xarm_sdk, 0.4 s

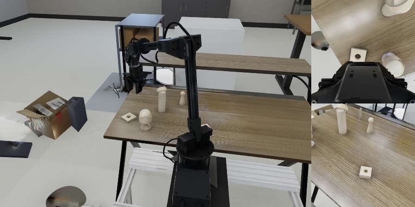R 249 233 125, 0 1 -100, -43 -90 0, 31. Camera -534 18 548, 84 15 -52, 17 -99 0
arm.set_servo_cartesian([249.3, 233.4, 125.1, -179.8, 0.3, -25.3])
arm.set_gripper_position(516)

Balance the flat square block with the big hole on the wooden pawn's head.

arm.set_servo_cartesian([243.0, 243.1, 93.2, -178.8, -0.1, -29.0])
arm.set_gripper_position(849)
